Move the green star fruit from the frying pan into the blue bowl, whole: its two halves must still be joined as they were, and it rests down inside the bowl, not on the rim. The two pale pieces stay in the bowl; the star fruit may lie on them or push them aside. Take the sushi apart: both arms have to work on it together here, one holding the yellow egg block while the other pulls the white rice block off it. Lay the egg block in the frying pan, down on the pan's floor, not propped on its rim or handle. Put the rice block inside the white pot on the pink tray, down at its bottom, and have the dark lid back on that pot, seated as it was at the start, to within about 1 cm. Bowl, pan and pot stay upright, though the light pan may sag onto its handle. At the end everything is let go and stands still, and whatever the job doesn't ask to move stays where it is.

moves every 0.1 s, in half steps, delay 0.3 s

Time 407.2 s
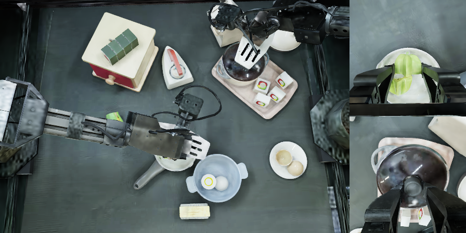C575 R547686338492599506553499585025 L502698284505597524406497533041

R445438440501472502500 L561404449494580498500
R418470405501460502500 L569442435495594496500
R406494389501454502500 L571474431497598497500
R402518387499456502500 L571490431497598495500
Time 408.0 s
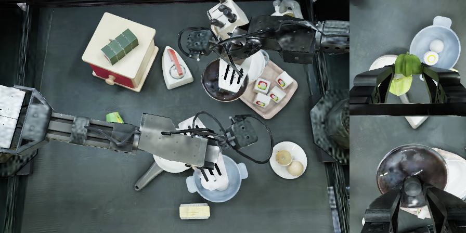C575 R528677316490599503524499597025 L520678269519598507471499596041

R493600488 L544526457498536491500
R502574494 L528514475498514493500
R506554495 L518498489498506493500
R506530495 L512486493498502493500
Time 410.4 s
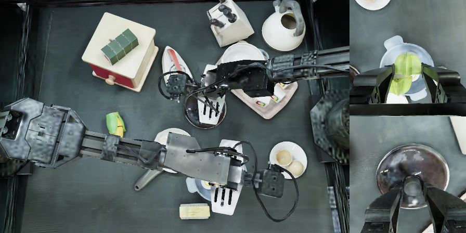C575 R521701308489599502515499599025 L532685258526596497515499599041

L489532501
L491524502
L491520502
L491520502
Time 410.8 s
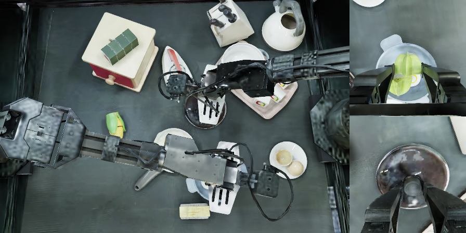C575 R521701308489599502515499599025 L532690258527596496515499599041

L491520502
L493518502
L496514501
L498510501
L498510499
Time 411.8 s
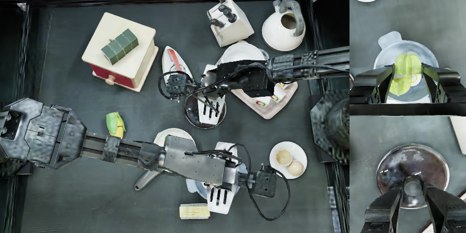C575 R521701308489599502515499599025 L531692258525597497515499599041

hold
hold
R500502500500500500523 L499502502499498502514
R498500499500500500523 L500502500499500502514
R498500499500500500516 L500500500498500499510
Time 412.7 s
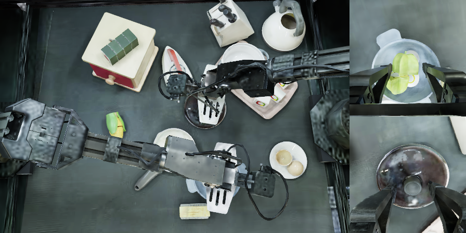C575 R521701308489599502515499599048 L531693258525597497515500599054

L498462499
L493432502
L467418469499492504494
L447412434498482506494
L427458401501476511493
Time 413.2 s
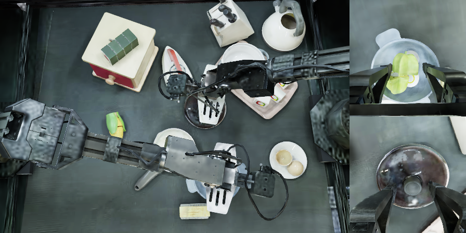C575 R521701308489599502515499599048 L529689258522597497514500599053

L416500381502478513500
L433538411503486511500
L456550451503494505500
L485530487
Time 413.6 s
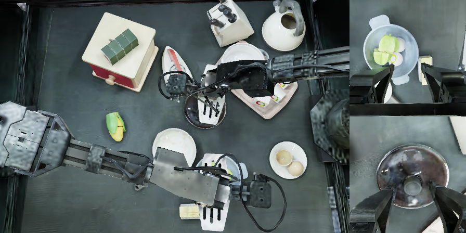C575 R521701308489599502515499599048 L519683245517598499500501600046

L497508503
L501494504
L499492502
L501492504
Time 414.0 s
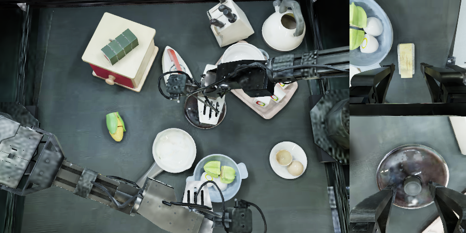C575 R521701308489599502515499599048 L513691238515599501498499600046

L499492502
L502492501
L499496502
hold
hold
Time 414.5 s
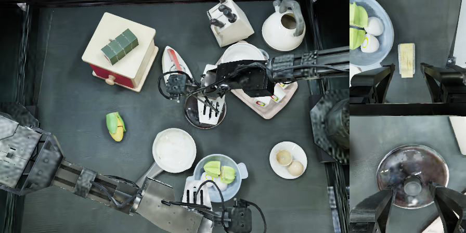C575 R521701308489599502515499599048 L513690238515599501498499600046

hold
hold
hold
L502516501
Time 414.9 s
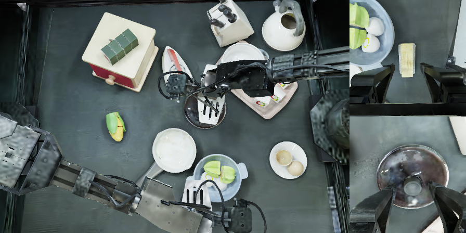C575 R521701308489599502515499599048 L513690238516599501498499600046

L502536501
L501546502
L498554501
L497544503
L497536503
L497528503501498504500
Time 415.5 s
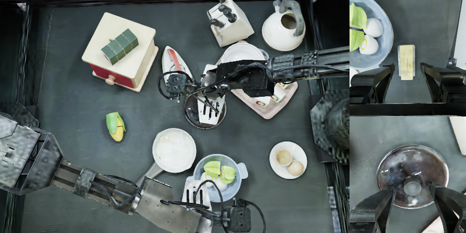C575 R521701308489599502515499599048 L514693238518598500498500600046

L497526503502498507500
L497526503
L497522503
L502512501
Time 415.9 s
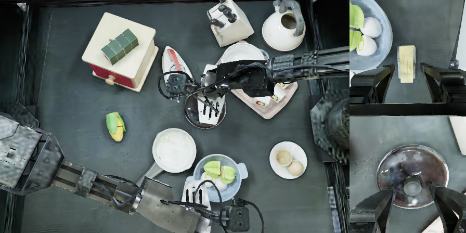C575 R521701308489599502515499599048 L513695238516599501497500600046

L504504501
L504502501
hold
hold
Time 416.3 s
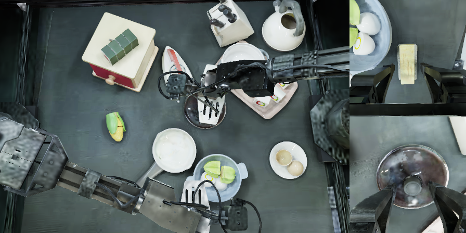C575 R521701308489599502515499599048 L513697239515599501497499600046

hold
hold
L501500502501500498460
L499500502500500500460
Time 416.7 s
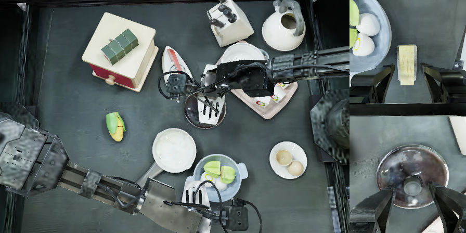C575 R521701308489599502515499599048 L513697239515599501497499600046

L500500500500500500468
L500500500500500500477
L500500500500500500477
L500500500500500500477
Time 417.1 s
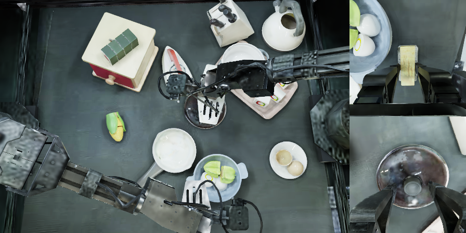C575 R521701308489599502515499599048 L514697239515599501497499600025

R500470500 L492494491
R500442500 L485488481
R497394497501500511500 L482472476
R492358493503498520500 L478454475
R486364483506494543514 L477410479499504496490
R483386472508492563515 L481372486496504493490
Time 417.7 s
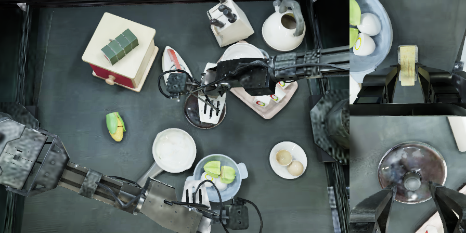C575 R521691308488599502515499599048 L512697238514599502495499600025

R483420466509490574509 L480364519490504472490
R486444464509490576500 L477370549483506453490
R489458467507490575500 L477400579479506437490
R488462469507490575500 L479428600479504431490
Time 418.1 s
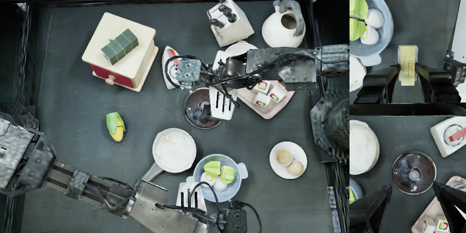C575 R517672304453588505511499599062 L509680239521598498497502600025

R488464469506492577500 L475452603486502429490
R489466467504492576500 L475458597490500428490
R490466464502490576500 L473460592498498430490
R492464464502490576500 L475462593500494429490
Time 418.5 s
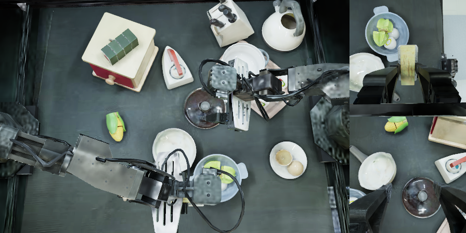C575 R514665299418558504505499600062 L506667255558580487502514599025

R494470465502490571500 L475464593507492429490
R496474465500490569500 L475464593512490431490
R500482473499492554500 L474468594516484434490
R504488478498494541500 L474470594514480438490
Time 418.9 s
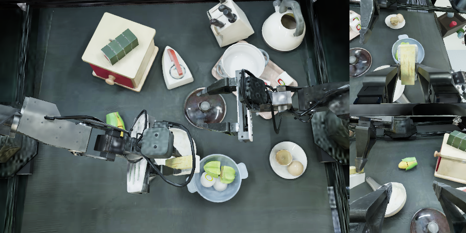C575 R511658293401515499499499600062 L502659272587548490505512599024

R504498487500496521500 L478478575514484452490
R507506492500498508500 L482490555512488466490
R507512496 L488508526509494484490
R507512498 L493516508506498495490
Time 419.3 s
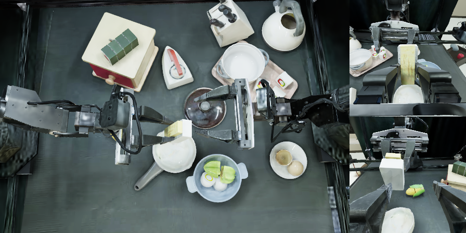C575 R510654290400491496496499600062 L499652286599517501498504600024

R507514498 L496522499
R507514498 L497522497
R505510497 L496524499
R503504497 L497522497
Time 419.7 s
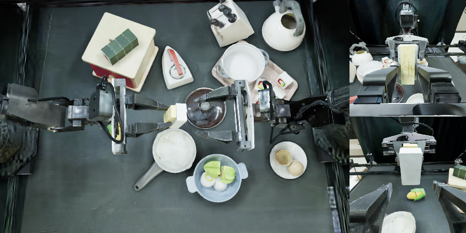C575 R510654289401490496496500600062 L498650289600507504496502600024

L496518499
L498508499
L499506498
L501504498
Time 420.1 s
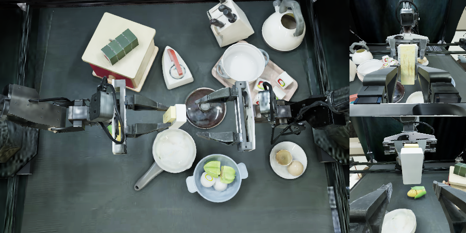C575 R511655289400491496496500600062 L498652289599509505495501600024

hold
hold
hold
hold
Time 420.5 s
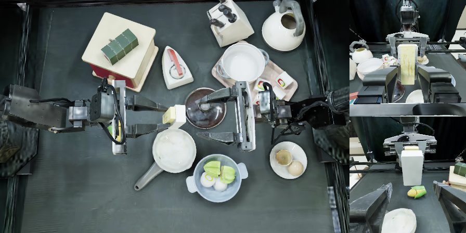C575 R511655289400491496496500600062 L498653289599510505495501600024

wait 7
R473496500500502500500
R448492499501506502500
R434486497
R437484496
R459486498
R479488500
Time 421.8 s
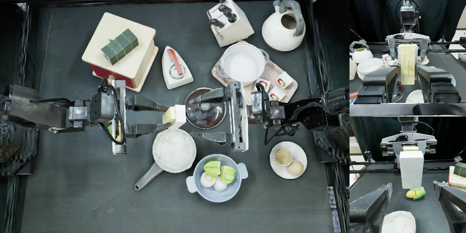C575 R503655289400491498498499600062 L498653289599510505495501600024

R490490499
R492490498
R494490498
R494490500
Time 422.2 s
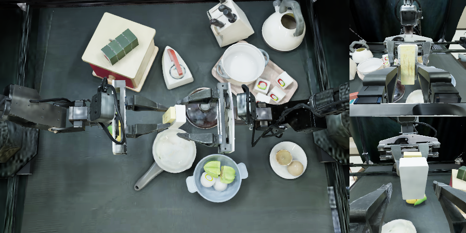C575 R500655289400491498499499600062 L498653289599510505495501600024

R496492501
R498492499
hold
hold
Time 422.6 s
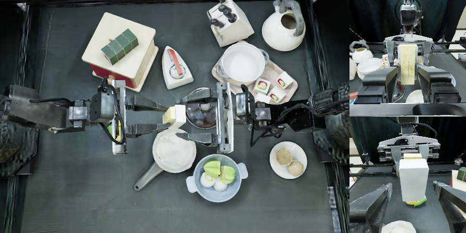C575 R500655289400490499499499600062 L498653289599510505495501600024

hold
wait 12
R500500500500500500460
R500500500500500500460
R500502500500500500460
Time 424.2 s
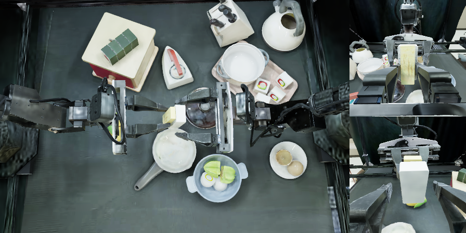C575 R500654289400490499499499600055 L498653289599510505495501600024

R500502500500500500465
R499500498500498500465
R500500500500500500465
R515506500
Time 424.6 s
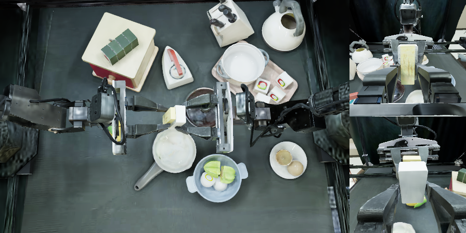C575 R499654289400490499499499600036 L498653289599510504496501600024

R529510500
R546514501
R556518502
R541512504
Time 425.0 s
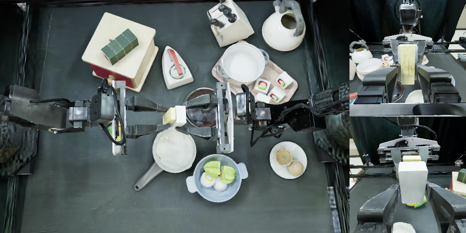C575 R501654289401490498498499600036 L498652289599509504496501600024

R522506504
R512508503
R507508504
R508506502
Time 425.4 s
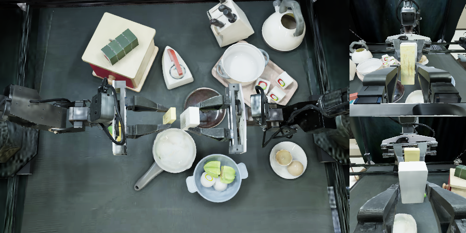C575 R507655288401489498498499600036 L498652289599509504496501600024

R506506502
R505506504
R504504501
hold
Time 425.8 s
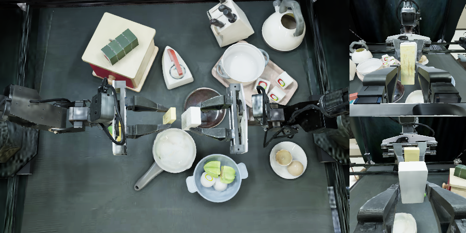C575 R508656289401490498498499600036 L498652289599509504496501600024

hold
hold
R505504510511502491490 L501506498503502511490
R513508519523506480490 L502516494510504524490
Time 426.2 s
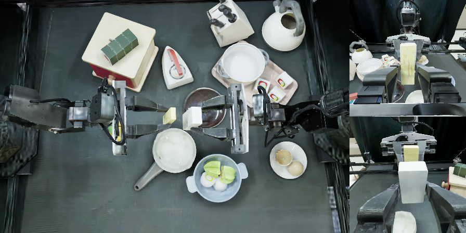C575 R508656289401490498499499600036 L498652289599509504496501600024

R525514537540508464490 L506518485515510540490
R531518551552510453490 L510520474521514550490
R536522561558508444490 L509524476524518559490
R539526560558504440490 L509526476523520563490
R538524555556496439490 L510524480523520563490
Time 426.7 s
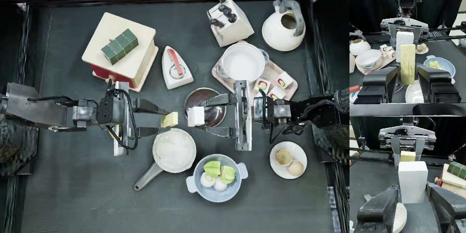C575 R512658294401512502498471596036 L498659287593537501502491600024

R534516548551490440490 L510528482523520561490
R535516552547486439490 L511530484523522563490
R535516556544484436490 L511530491525522564490
R538514570542484435490 L510534488521524563490
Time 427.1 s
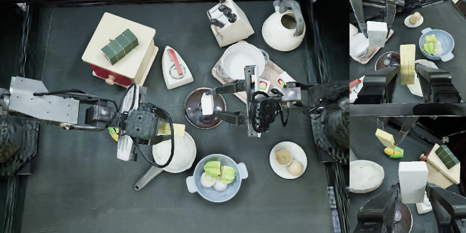C575 R519663301409541507481445581036 L499665284575566499517482597024

R540512577541482433490 L510540482519528562490
R541510573535478433490 L509558476514528558490
R540512568531474432490 L508574473511528553490
R541516566521470431490 L505568476504518535490
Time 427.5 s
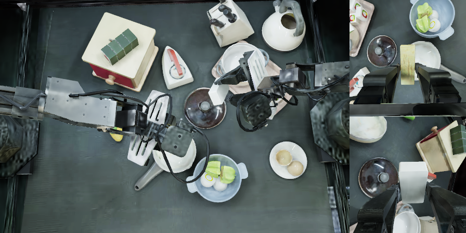C575 R527666312430571513449438560036 L500673282543590501539481590024

R539514564517468430490 L506552481501510517490
R543518565508466429490 L505522489
R545522566502462430490 L507502492
R548548571495468440490 L508490494
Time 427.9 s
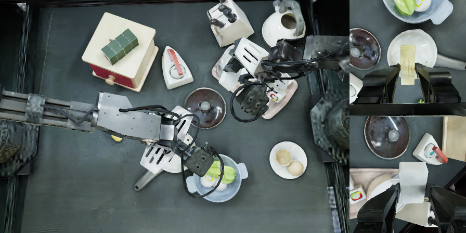C575 R536669322462591516417459537036 L500687279519598501554489584024

R551570574490472449490 L508488494
R539570558493484469490 L508488494
R525560543496496486490 L508486494
R512536522 L506488495
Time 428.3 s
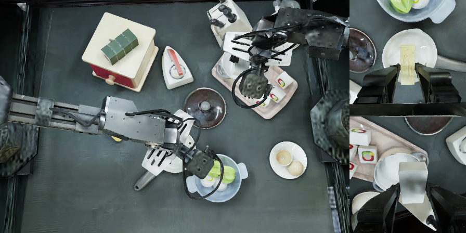C575 R545678334497599510401496514036 L500689279518598501554489583025

R507520511 L503490497
R507508504 L502492499
R507506504 L502492499
R507504504 L500494500
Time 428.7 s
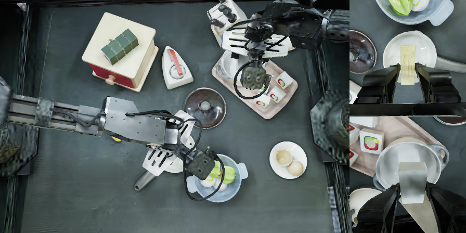C575 R547684338499600509401498513036 L501688278519598501555489583025

R507506504 L499496502
R506504502 L499496502
L499496502
hold
hold
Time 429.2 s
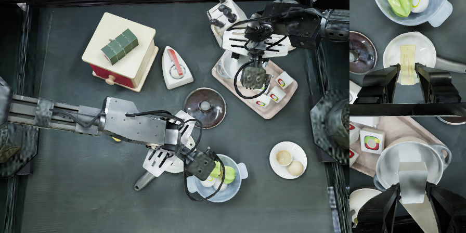C575 R548684338500600508401499513036 L501688278519598501555489583025

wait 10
R499524502 L499526502
R499550502 L501548502
R504570501 L501564504
R509580498 L499568504
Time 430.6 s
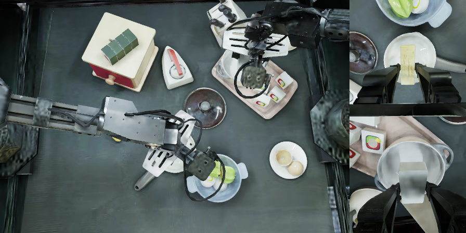C575 R547686338500600508401499513036 L502688278521598500555488583025

R509568498 L496566507
R509554498 L497560510
R509532497 L497544510
R509516497 L495528509
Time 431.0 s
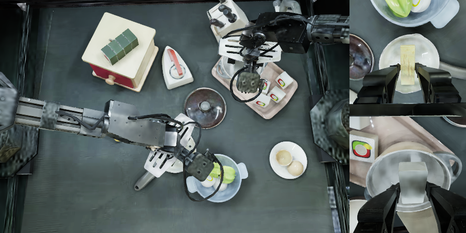C575 R546697339500600508401499512036 L502696278521598500555488583025

R510508495 L495520509
R509508497 L493520510503498505490
R509508497 L495518509
R507504498 L495518509
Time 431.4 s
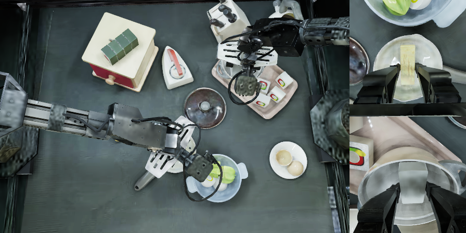C575 R547700339500600508401499512036 L502699278521598500555488582025

R505502497 L494514507
L497508503
L499504502
hold
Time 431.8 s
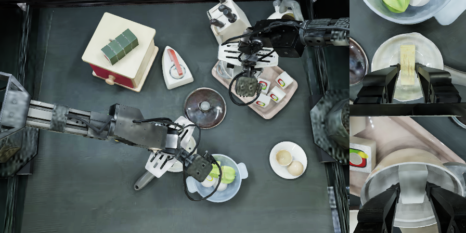C575 R548701338500600508401499513036 L502700278520598501556488582025

hold
hold
hold
R501500498498500499516 L500498500498498499516
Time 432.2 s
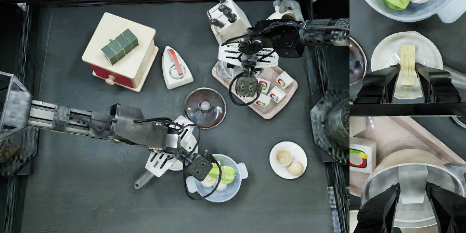C575 R548701338500600508401499513036 L502701279519598501555488583025

R500500500498500499516 L500498500500500500516
R500500500498500499514 L502498501500500500514
hold
hold
